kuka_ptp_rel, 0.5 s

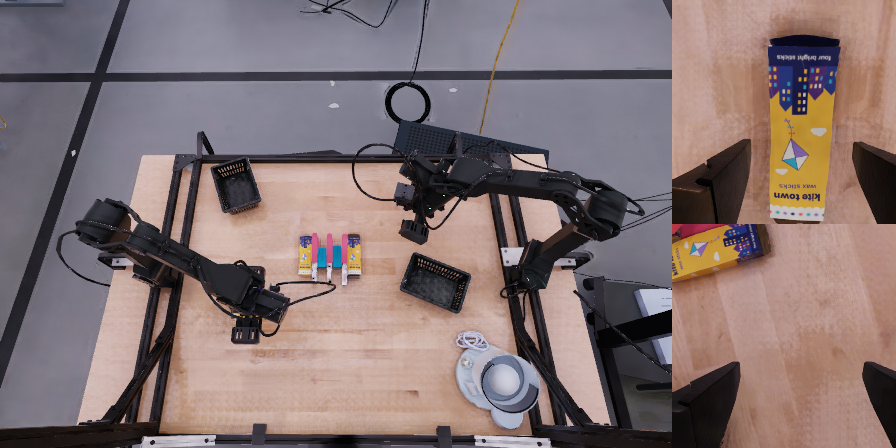R joints -28 89 60 -42 -11 -10, 127 -153 98, -1 37 -93, 96 -26 -11, 65. L joints -20 95 52 -49 0 -20, -89 225 32, 2 2 -100, -100 1 -2, 54. Camera -303 11 1034, 41 1 -91, 1 -100 -1

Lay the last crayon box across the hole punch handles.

R: GRIP(65.9)
L: PTP_REL {A1 0.07, A2 1.63, A3 -1.51, A4 3.15, A5 -0.04, A6 -0.62}
L: GRIP(54.2)
